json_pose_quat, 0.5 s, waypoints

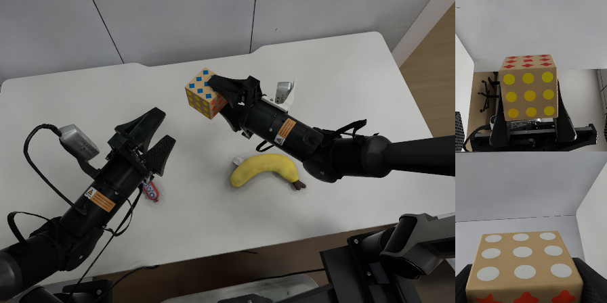R 316 -27 270, 72 69 -4, -4 -2 -100, 55. L 255 80 275, 72 -70 -1, 1 -1 100, 89. Camera 13 10 711, 38 -7 -92, -18 -98 0
{"right": {"position": [0.316, -0.027, 0.270], "rotation": [0.637, -0.663, 0.287, -0.269], "gripper": 0.055}, "left": {"position": [0.255, 0.080, 0.275], "rotation": [0.648, 0.654, 0.276, 0.274], "gripper": 0.089}}

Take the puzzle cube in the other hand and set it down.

{"right": {"position": [0.314, -0.022, 0.283], "rotation": [0.656, -0.649, 0.275, -0.270], "gripper": 0.015}, "left": {"position": [0.255, 0.076, 0.282], "rotation": [0.656, 0.650, 0.271, 0.270], "gripper": 0.088}}
